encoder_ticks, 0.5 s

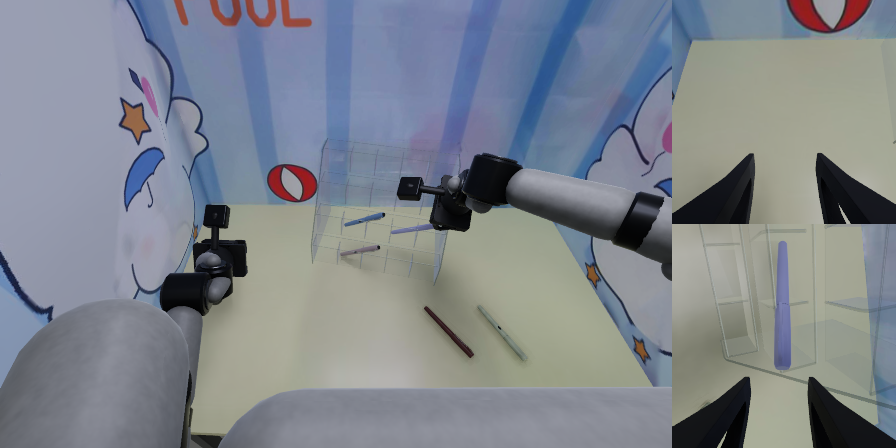R joints -41 43 -55 -106 -6 58 -38, 561 -165 203, 39 2 -92, 89 -29 36, 36. L joints 22 19 11 -123 11 42 -9, 538 281 139, 83 -4 -55, -5 -100 0, 39. Torso joints 720. Base. Camera 64 59 701, 70 0 -72, 0 -100 0
1577,2539,1422,842,1976,2711,1620,36,2294,2269,2170,644,2176,2522,1945,39,720,0,0,2048

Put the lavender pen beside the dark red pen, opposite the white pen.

1563,2522,1413,858,1967,2713,1608,36,2294,2269,2170,644,2176,2522,1945,40,720,0,0,2048
